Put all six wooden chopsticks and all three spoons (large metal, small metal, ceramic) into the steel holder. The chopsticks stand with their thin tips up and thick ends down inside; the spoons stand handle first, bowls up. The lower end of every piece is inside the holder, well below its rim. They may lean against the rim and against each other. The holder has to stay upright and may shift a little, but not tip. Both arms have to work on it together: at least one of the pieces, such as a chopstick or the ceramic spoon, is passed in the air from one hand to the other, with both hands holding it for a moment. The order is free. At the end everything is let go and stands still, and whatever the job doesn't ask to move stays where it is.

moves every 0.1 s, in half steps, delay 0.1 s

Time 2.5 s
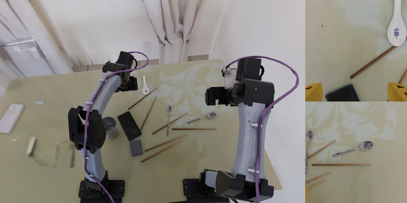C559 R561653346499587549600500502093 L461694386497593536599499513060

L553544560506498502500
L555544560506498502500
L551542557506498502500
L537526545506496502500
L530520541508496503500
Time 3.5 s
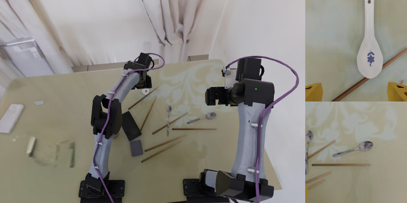C559 R561653346499587549600500502093 L476710399496594535599500511060

L516508525506498502500
L516506525508498503500
L515510523506498502500
L517514519
L514512520
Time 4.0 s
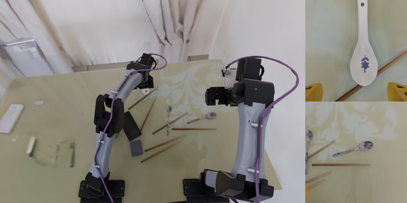C559 R561653346499587549600500502093 L478712401496593536599500511060

L511506517506498502500
L509502516506498502500
L507498515506498502500
L505498515506498502500
L506500513506498502500
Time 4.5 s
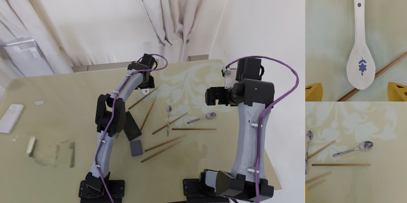C559 R561653346499587549600500502093 L479713402496593536599500511060

L506500513
L507500511
L504502508
hold
hold
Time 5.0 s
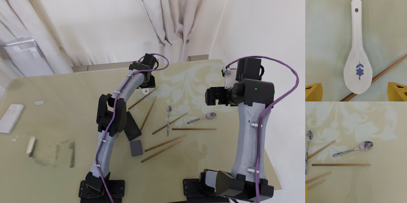C559 R561653346499587549600500502093 L480713403495592538599500512060

hold
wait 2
L504508512505500498491
L510514525510500495491
L510536521508500496495
L505558508
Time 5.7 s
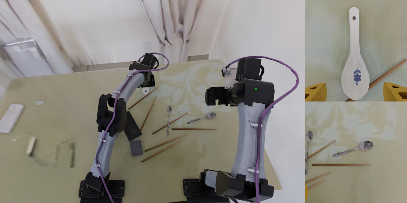C559 R561653346499587549600500502093 L481713406497591542599498512051

L501558496
L497558490495500502500
L497548490495500502500
L498546489
L497542486495500502500
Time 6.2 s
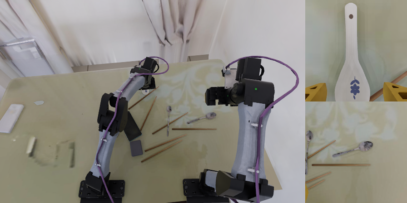C559 R561653346499587549600500502093 L481720407497590542599498512051

L497542486493502502500
L497538486493502502500
L498534487493502502500
L497534484493502502500
L495534483492502504500
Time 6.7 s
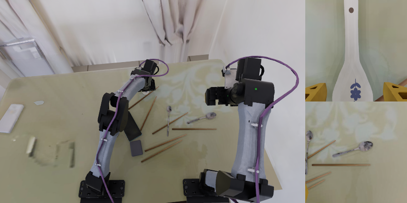C559 R561653346499587549600500502093 L481724406496591542599498512051

L494534481490502503500
L495534479490502503500
L495530479490502503500
L494528481492502504500
L495524483493502502500
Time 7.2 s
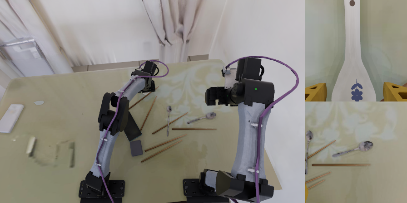C559 R561653346499587549600500502093 L481726406496591541599499512051

L495524483493502502500
L495520483493502502500
L497520484493502502500
L498516487495502502500
L499508491
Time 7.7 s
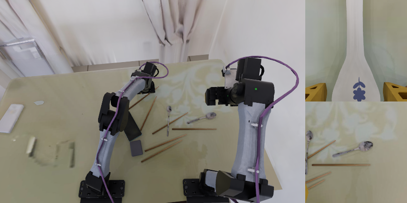C559 R561653346499587549600500502093 L480728405495592539599500512051

L500506494
L500506494
L499506491
L499506491
L499506491
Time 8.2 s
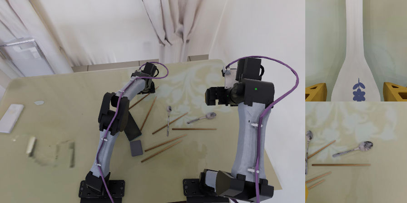C559 R561653346499587549600500502093 L481728405496592540599499512051

L499506491
L499506491
L499506491
L499506491
L499506491
L499506491496500501460
L499506491496500501460
L495506492495500502461
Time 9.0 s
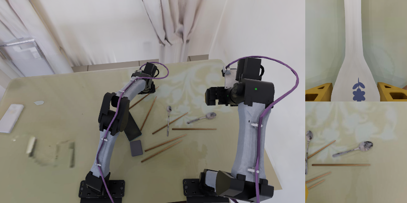C559 R561653346499587549600500502093 L481728405496591540599499512039

L495506492495500502461
L495506492495500502461
R502502501499506502460 L486494474486504508490
R503504503499510504460 L479484458478506513490
R503510503496516505460 L472462454477520521490
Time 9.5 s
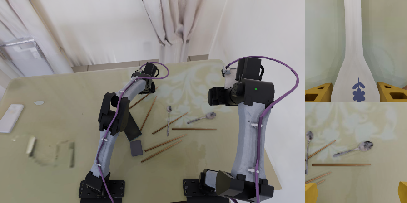C559 R561653346499587549600500501064 L481728404496592540599500511039

R502516505495518507480 L468440454477530528490
R504522508492522510490 L467428462485540531490
R507530509490526509500 L464416470490546533490
R506536513488528510500 L463402478497550533490
R506540513488532510500 L463390478501552532490
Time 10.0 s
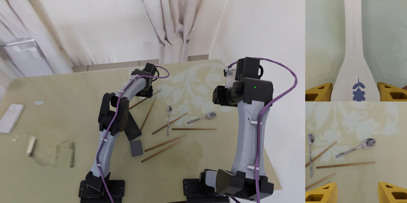C559 R561656346499589546599506491035 L476727395487596525598516490039

R505542517488532510500 L461380477504550531490
R505544517488532510500 L460376475504550531490
R505544517486532510500 L460380475501550532490
R505544517486532510500 L462388471500550534490
R503546516486530510500 L461396467498550533490
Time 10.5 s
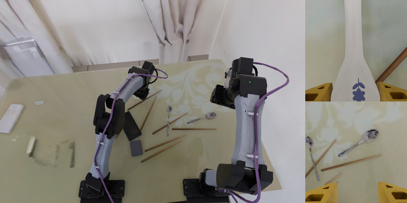C559 R562663348499592538595512473035 L470717389477595523586531460039

R501546515486530510500 L462398465498548533490
R501548515486530510500 L462396469499548532490
R501546515486530510500 L462394471499546532490
R500548513484530509500 L462396469499546532490
R500548513484530509500 L461398467497546533490
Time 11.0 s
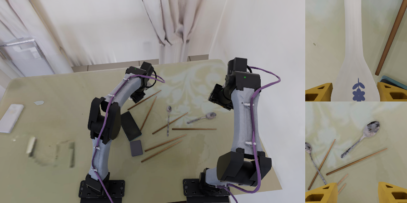C559 R562671351498595530588516456035 L464708382466591523564540434039

R498550512484530509500 L462400465497546533490
R496550511484530509500 L461400467497546533490
R496550511483530511500 L461402467497546533490
R494550511483530511500 L459402466496546535490
R495550509483528513500 L460404464496546535490
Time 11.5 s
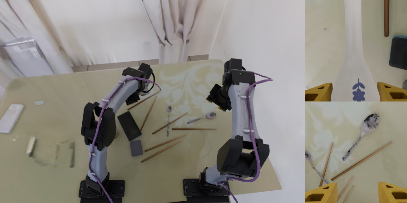C559 R562679353496598522578516440035 L458699375457587525535541416039

R493550508483528513500 L461404462494546534490
R491550507483530513500 L461404462494546534490
R490552505482530515500 L461406462494544534490
R490552505482530515500 L461408462493544536490
R490552505482530515500 L461410462493544536490
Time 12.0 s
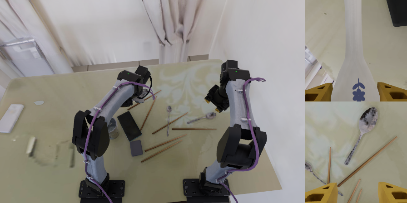C559 R562687356494599514567514427035 L453691367449581530502536407039

R490552505482530515500 L461412460491544537490
R489552502481530517500 L461412460491544537490
R489552500481532517500 L461412460493544538490
R491552501479532516500 L461416460493544538490
R494552500479530516500 L462420458493540536490
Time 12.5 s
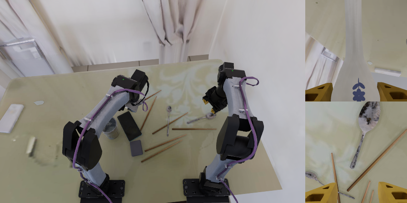C559 R561696358489599507553512416035 L448682360443574536471522407039

R494552498480530514500 L463424461497538533490
R495550496480526514500 L466432460497534531490
R496550494479524511500 L466438458498532529490
R496548492479522511500 L471444464501530526490
R495540490481520510500 L473450469503526522490
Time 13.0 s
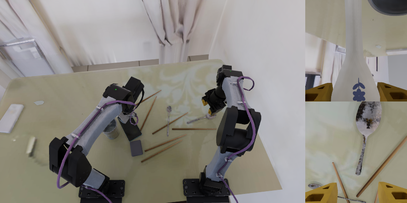C559 R561704360484599501540508409035 L442677350439568541447505415039

R495530490484516509500 L477454477506522519490
R496526488486514510500 L482456485509518516490
R496526488486514510500 L485458488510514514490
R496524488486512508500 L486460491512512513490
R497522486486512508500 L488460493514510509490
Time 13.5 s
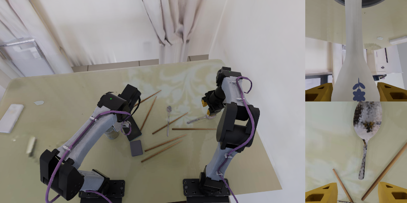C559 R561708361481598499533505406035 L439676345438564545437493423039

R495520485487508506500 L488462493515506506490
R495522483485506505500 L488462493516504502490
R496520482485506505500 L489464494517502500490
R496518482485506505500 L492464497517500500490
R496514482487504506500 L496462501518500498490
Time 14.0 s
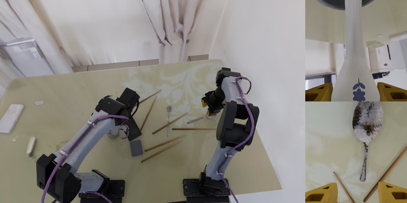C559 R561710361480598498531504405035 L438677342438563546434489425039

R496512482487504506500 L495462502517500500490
R496512482489504507500 L495462502517500500490
R496512482490504505500 L495462502517500500490
R497510484490504505500 L495462502517500500490
R495508483490502503500 L495466502517500500490
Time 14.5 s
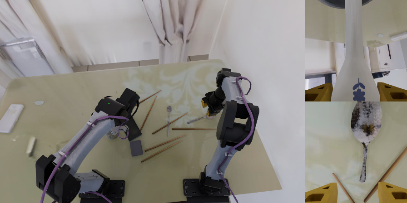C559 R561711361479598497530503405035 L437676342438563547434490425039

R497506486490502503500 L496474505513500498490
R497500486493500502500 L498484506507500498490
R498498487 L502492505
R499498491 L501496504
R498498493 L501496504
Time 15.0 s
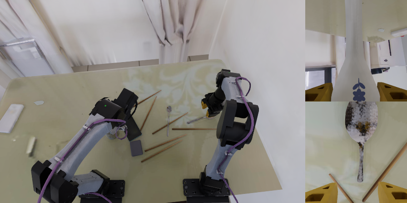C559 R561712360478597494529500404035 L437673342438560550434494425039

R499498496 L501496504
L501498503
hold
hold
hold
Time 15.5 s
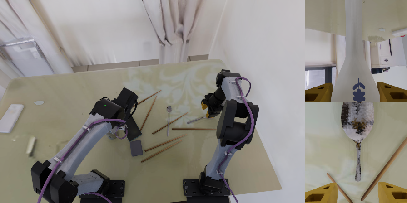C559 R561712359478597493529499404035 L437672342438560551434495425039

R503508514507500498500 L507512509508498496490
R506518525514500497500 L513520517516496491490
R505532527514500497500 L514542514514496490490
R507540532517500495500 L509564505508496495490
R506544530514500497500 L505578493503498499490
R504550523511500498500 L504578489500500500490
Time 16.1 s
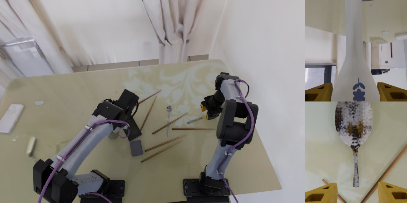C559 R561716358478597492529499404035 L438677344439559553434500424039

R504550518507500498500 L503576486500500500490
R504546518507500498500 L503570486500498500490
R504534523509500499500 L502552490
R506526524510500497500 L502546490
R506522524510500497500 L499546491500498500490
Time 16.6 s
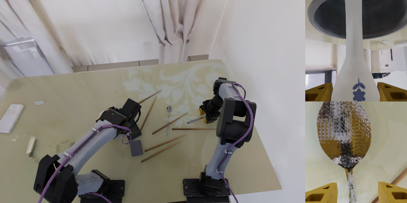C559 R560724356477597490529497404035 L439689343439560552434499425039

R504522523510500497500 L498550489
R505522521507500498500 L498546489
R505518521507500498500 L500538489
R505516521507500498500 L500536489496500505490
R505512521510500497500 L497538486493500506490
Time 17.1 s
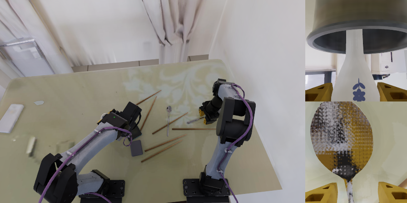C559 R560726356477597490529497404035 L439693342440560553434500425039

R504512518509500499500 L494540483491500507490
R504512518507500498500 L492542482491498507490
R504510518507500498500 L495534485492498505490
R503508520509500499500 L495530485493498506490
R505508521510500497500 L495526485494500504490
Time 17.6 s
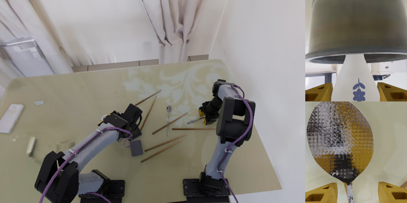C559 R560727356477597489529497404035 L439696342439560552434498425039

R505508521509500499500 L495524485494500504490
R505508521509500499500 L494524487494498504490
R504506518507500498500 L494522487494498504490
R502504513 L495518490494500504490
R500504511 L496512492
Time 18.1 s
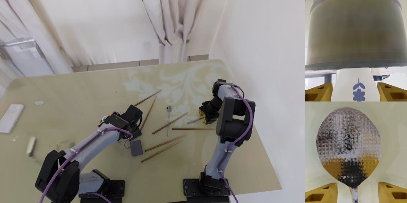C559 R561727357477597491529498404035 L439698341438560551434497425039

R501504509 L497504497
R501502509 L500502500
R501502509 L500500500
R502502507
R500502506
R500502506
R501502504
R502502505
R502502505
R501502504
R501502504
R501502504
R502502505
R502502505
R501502504501500498465 L500500500500500500516
R501502504501500498465 L500500500500500500516
